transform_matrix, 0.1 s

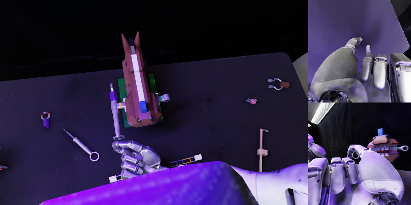R 372 79 154, 45 46 76, 2 -86 51, 0, tips -41 -88 188, -40 -96 192, -27 -77 97, -7 -80 92, 12 -87 82. L 383 468 57, 2 44 -90, 100 -5 0, 28, tips -47 73 189, -45 114 194, -27 81 96, -7 82 90, 12 88 79. Camera 173 13 798, 42 -6 -91, -13 -99 0
right matrix: -0.891 0.024 0.454 0.372 0.213 -0.861 0.462 0.079 0.402 0.508 0.762 0.154; gripper: 0.000; thumb: -0.041 -0.088 0.188; index: -0.040 -0.096 0.192; middle: -0.027 -0.077 0.097; ring: -0.007 -0.080 0.092; little: 0.012 -0.087 0.082
left matrix: 0.049 0.999 0.019 0.383 0.898 -0.052 0.438 0.468 0.438 -0.005 -0.899 0.057; gripper: 0.028; thumb: -0.047 0.073 0.189; index: -0.045 0.114 0.194; middle: -0.027 0.081 0.096; ring: -0.007 0.082 0.090; little: 0.012 0.088 0.079

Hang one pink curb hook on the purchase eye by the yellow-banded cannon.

right matrix: -0.890 0.023 0.455 0.372 0.214 -0.861 0.462 0.079 0.402 0.509 0.761 0.155; index: -0.040 -0.095 0.192
left matrix: 0.049 0.999 0.020 0.383 0.898 -0.052 0.436 0.467 0.436 -0.003 -0.900 0.053; gripper: 0.030; thumb: -0.047 0.074 0.189; index: -0.045 0.113 0.194
